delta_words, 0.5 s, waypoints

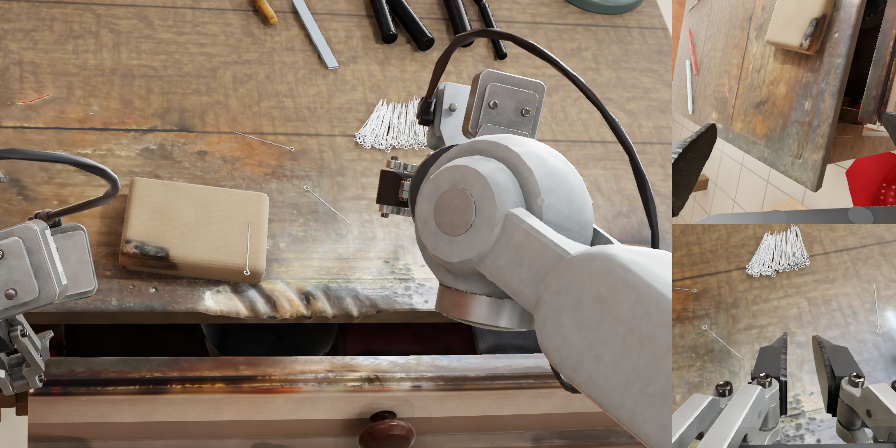R 202 776 732, 5 73 68, 100 0 -8, 19. L -81 736 595, 17 67 72, 37 64 -67, 100. Camera 831, 13 74 66, 99 -17 0

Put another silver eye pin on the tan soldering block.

R right 88 down 28 away 30 cw 4 open 1 L right 0 tipaway 0 open 1
